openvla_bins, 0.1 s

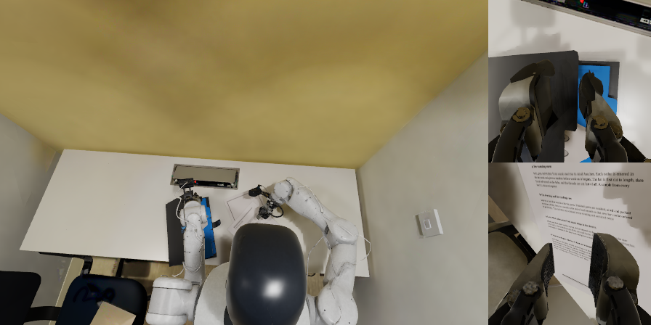R 83 282 1278, -48 66 58, 64 -19 75, 30. L -266 169 1247, -23 -22 95, 97 -15 21, 20. Camera 1362, 0 -43 -90

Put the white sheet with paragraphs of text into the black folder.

137 128 129 127 125 123 65 128 128 128 128 128 128 36
